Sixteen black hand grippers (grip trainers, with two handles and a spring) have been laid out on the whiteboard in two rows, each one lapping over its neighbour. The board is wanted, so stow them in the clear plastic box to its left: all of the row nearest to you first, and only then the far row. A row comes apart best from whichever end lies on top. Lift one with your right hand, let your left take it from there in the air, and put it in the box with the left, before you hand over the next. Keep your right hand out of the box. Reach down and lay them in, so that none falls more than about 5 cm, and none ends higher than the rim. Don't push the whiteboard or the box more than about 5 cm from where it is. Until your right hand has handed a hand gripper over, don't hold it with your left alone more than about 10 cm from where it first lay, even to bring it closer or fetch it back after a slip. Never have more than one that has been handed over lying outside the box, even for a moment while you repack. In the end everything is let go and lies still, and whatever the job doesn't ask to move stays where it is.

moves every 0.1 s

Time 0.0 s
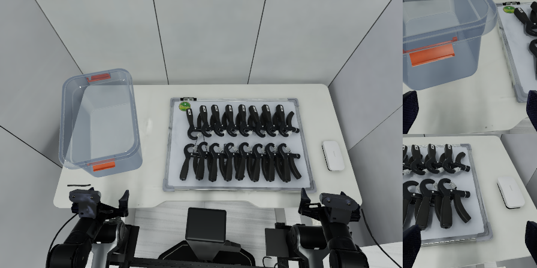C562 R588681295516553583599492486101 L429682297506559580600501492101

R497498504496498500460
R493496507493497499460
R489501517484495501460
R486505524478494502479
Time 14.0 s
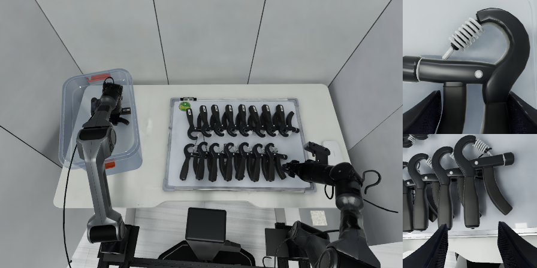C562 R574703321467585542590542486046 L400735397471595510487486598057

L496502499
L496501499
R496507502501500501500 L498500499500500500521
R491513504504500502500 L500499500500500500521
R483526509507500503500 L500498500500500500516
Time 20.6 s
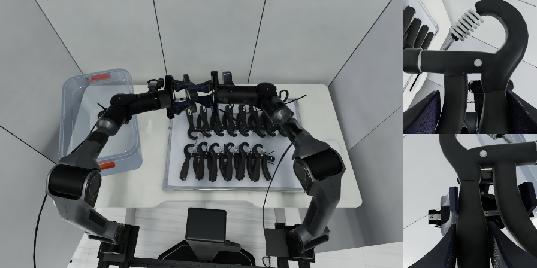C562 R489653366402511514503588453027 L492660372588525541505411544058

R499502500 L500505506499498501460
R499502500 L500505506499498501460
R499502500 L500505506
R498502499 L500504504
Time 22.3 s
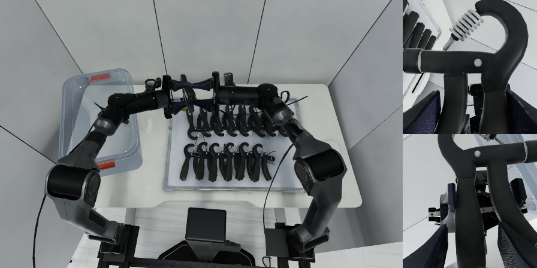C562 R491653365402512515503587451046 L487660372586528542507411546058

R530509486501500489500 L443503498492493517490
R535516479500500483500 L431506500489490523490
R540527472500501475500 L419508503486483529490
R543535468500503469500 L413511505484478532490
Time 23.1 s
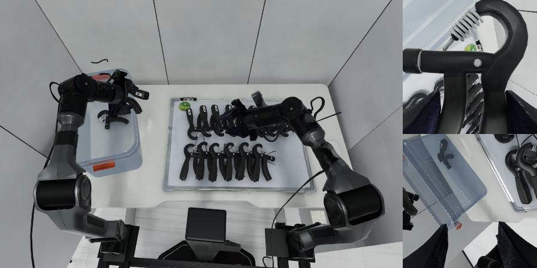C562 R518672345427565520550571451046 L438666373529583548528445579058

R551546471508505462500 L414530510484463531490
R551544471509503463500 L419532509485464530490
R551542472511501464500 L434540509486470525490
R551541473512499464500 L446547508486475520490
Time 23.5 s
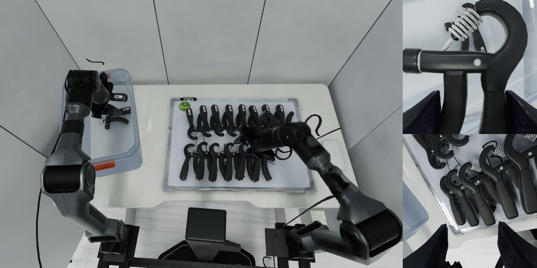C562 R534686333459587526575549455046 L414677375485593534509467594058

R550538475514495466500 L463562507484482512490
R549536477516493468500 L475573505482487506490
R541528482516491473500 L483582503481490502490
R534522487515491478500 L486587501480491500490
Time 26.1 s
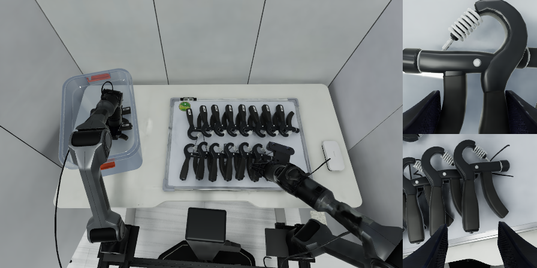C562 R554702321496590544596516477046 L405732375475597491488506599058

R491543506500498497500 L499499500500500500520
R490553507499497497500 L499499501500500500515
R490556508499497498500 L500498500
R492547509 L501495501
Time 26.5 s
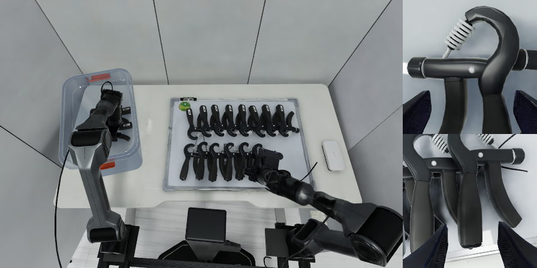C562 R552718323499590543597511479046 L404732376475597492488505599076

R494538509499499501500 L501491501
R496525507 L502481501501501500500
R499518505 L504471501502502500500
R501510503499501500460 L507455502505505499500
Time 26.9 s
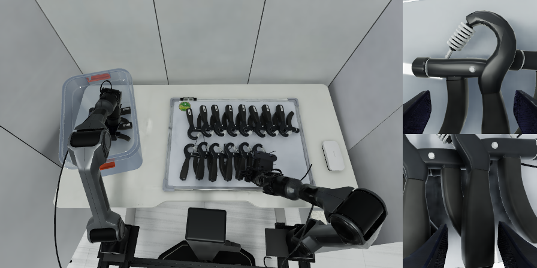C562 R549728326496590543597513481040 L404728376475597493488504599076

R503506501498501499460 L509442503507507499500
R502503500498500499468 L514431504511510499500
R500500500500500500500 L500500500500500500500
L500500500500500500500
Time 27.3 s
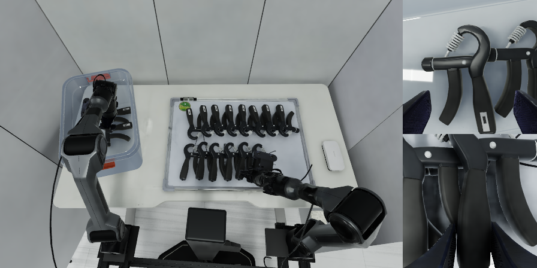C562 R549728326496590543597513481030 L405714377474597502494496600076

L500505499
R501501500500501500514 L501495500
L501493502
R501500500500500500496 L501492502
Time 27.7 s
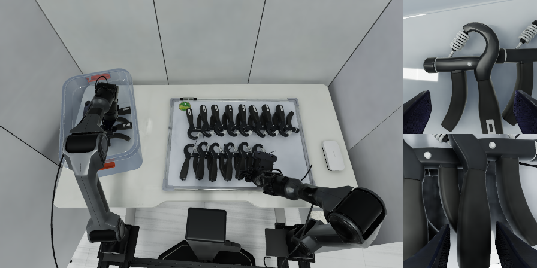C562 R549728326496590543597513481042 L405719376474597498493500600076

R501500500499500500488 L501492502
R501501500499500499494 L501493502
L501494502
L501495502
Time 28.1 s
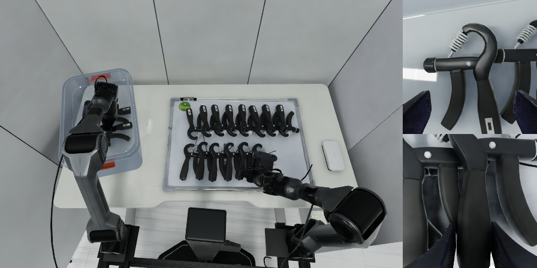C562 R549728326496590543597513481031 L405718376474597499493499600076

L501497502
L501498501
hold
hold
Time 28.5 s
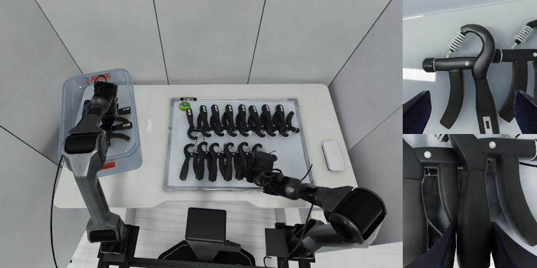C562 R549728326496590543597513481031 L404717377474597500493498600076

hold
hold
R499500500500500500470 L501497500
R499500500500500500470 L501493500
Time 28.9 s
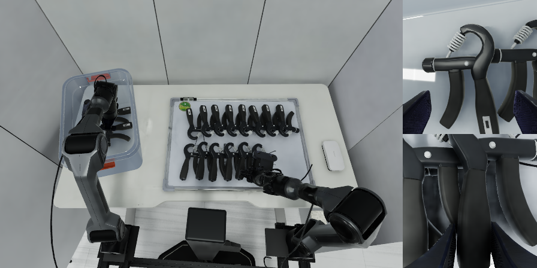C562 R549728326496590543597513481030 L404716377474597500493498600076

R499500500500500500471 L501481500502501500500
L500471498503502500500
R500495501 L501455497506504500500
R501489501501500500490 L501445497509505500500
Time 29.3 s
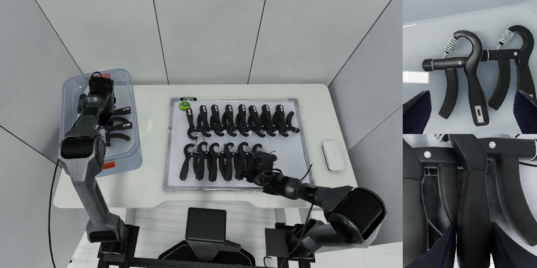C562 R549728326496591542597513481030 L404705378474596508497491600076

R502477501501501500490 L503436496513508500500
R502464503 L504432495515510500500
R494452506500503505490 L512438493515514496500
R487446506497505510490 L519446492514517493500
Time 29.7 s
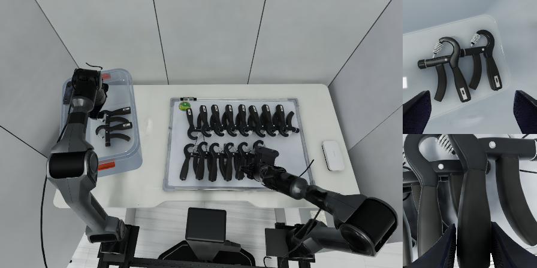C562 R549721326496591542597513479030 L405685377475593526507475597076

R472442513494507518490 L534459491512522486508
R462441518491508524490 L545469491511526481508
R452440524490506530490 L555476492511531477505
R446440529490504534490 L561478493513533475500
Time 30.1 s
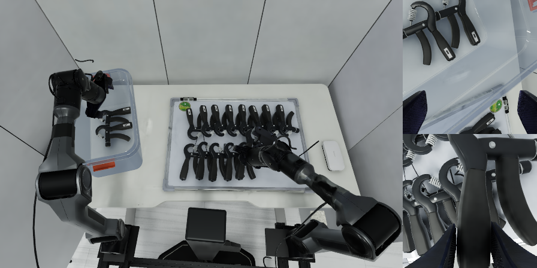C562 R535701333474591533587537467030 L420670373507590542528457586084

R443442530490500536490 L565480493515534473500
R442441531491497538490 L567481492517533472500
R442438532494494539490 L568483492518531471500
R442436532496492541490 L569483492520529470500
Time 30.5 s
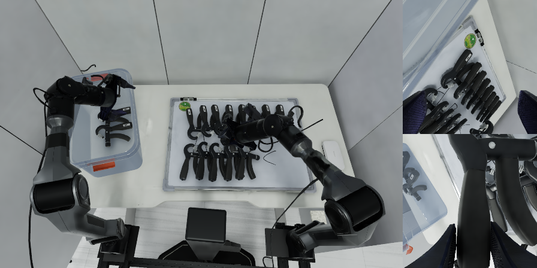C562 R518686343443578524569562462030 L438665370545576546538437567084

R443434532500490542490 L569485492521525468500
R443432532502489544490 L569485492522523466500
R451436530504490541490 L559486494520516469500
R459439527506492538490 L551486495518511473500
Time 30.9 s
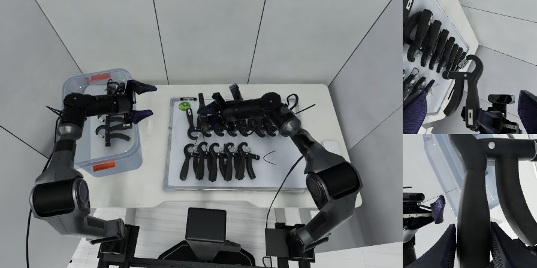C562 R496667357410540516533588467030 L462660365582540542523411540084

R472451518506494529490 L536490497512506479500
R482460512506496522490 L525493498509503485500
R492472505505497513490 L514497500504501491500
R497480500504498507490 L507500501502501495500
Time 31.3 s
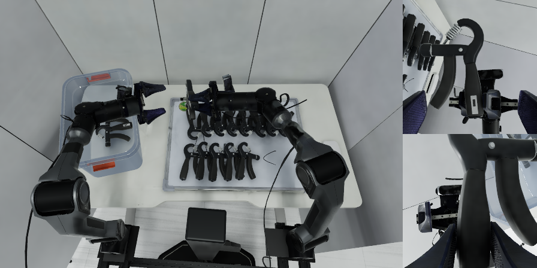C562 R490660362403520514515594471030 L469658365588523542511405529084

R501484498503499504490 L503502501
R502485497503499503490 L502503501
R502485497503499503490 L502504501
R502486497503499503490 L502504501498500498500
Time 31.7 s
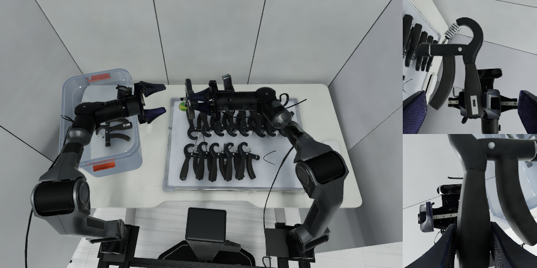C562 R490659362403519514514595471030 L469657365588522542510405528084

R502487497503499502490 L502504501
R501490497 L502504501
R502492498 L501502500
R502494499
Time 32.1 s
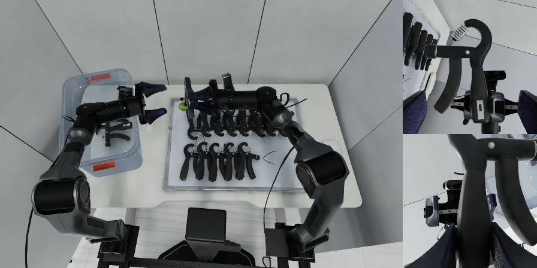C562 R490657362402517513513595473030 L470658365588521542509405530084

R501497499
hold
hold
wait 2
L508502503
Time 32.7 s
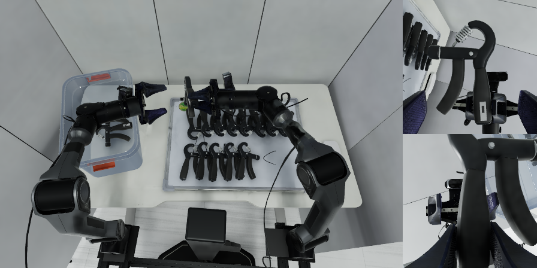C562 R490656362402517513513596474030 L470658365588521542509405530084

L516504506499500499500
L531507512498500499500
L542510518497499499500
L545509520
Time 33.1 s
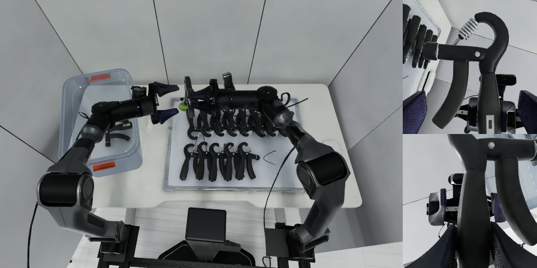C562 R490656362402517513513596474030 L481662367589522540509406533084

L543508520
L530504516
L519501513
L508498509501498500460
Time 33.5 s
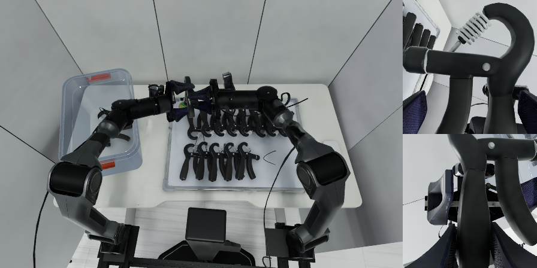C562 R490656362402517513513596474030 L491665371589523540508406534078

L503497506501499500460
L500496504501499500460
L499498502501500501460
L499499502501500501460
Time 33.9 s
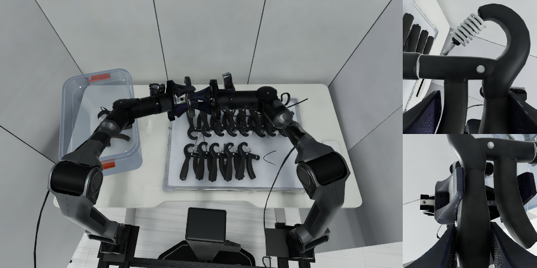C562 R490657362402517513514596474030 L492664372589522541508406534057

L500498502501500501460
L499498502
L499499502
R500499500499500500518 L499499501
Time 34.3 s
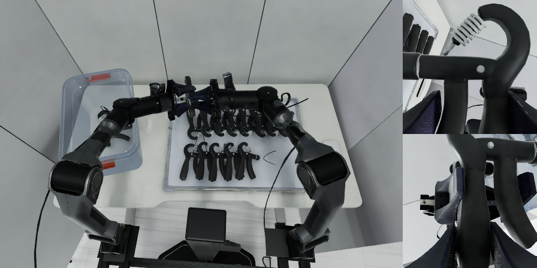C562 R490656362402517513513596474031 L492664372589522541508406534057

R500500500499500500518
R500500500499500500515
L500498500
R500503501 L500497499
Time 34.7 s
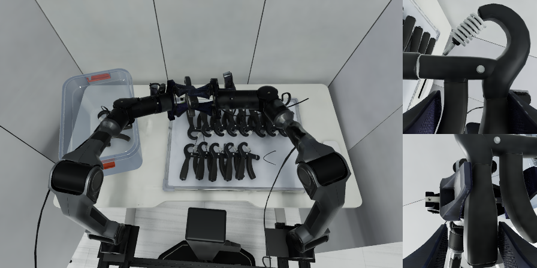C562 R490655362402516514512596473046 L492665372588523541509406534057

R500503501 L500497499
R500503501 L500497499
R500503500 L501497499
R499503500 L501497499
R503503500 L495497497
R507502500 L490496495
R514504497500500497500 L476494490497499504490
